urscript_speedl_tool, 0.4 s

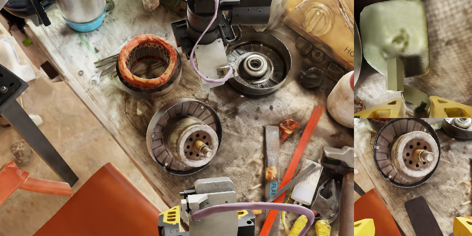R 29 542 116, -7 59 81, 100 -1 9, 61. L 42 675 464, 2 98 17, -96 6 -28, 19. Camera 693, -1 90 43, 100 1 0

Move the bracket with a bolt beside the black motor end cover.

speedl(in_tool([0.000, 0.000, 0.000, 0.00, 0.00, 0.00]), a=5) # right
rq_move(92) # right
speedl(in_tool([0.057, 0.020, -0.036, -0.17, 0.31, -0.37]), a=5) # left
rq_move(217) # left
